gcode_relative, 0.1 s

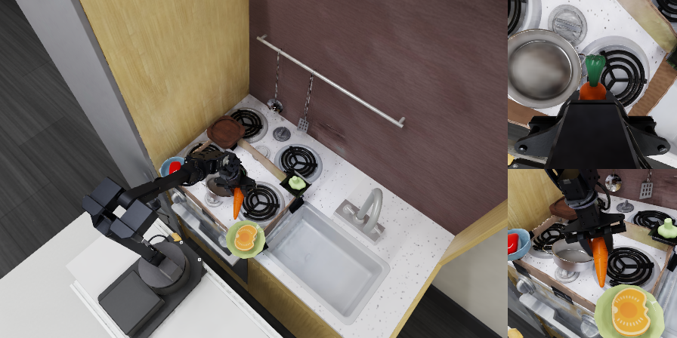R 253 -1 139, 16 -13 -98, 53 -82 19, 26. Camera -37 -301 946, 38 34 -86, 67 -75 1

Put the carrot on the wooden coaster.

G91 G1 X12.2 Y15.8 Z8.9 A0.1 B1.3 C0.0 S14.9
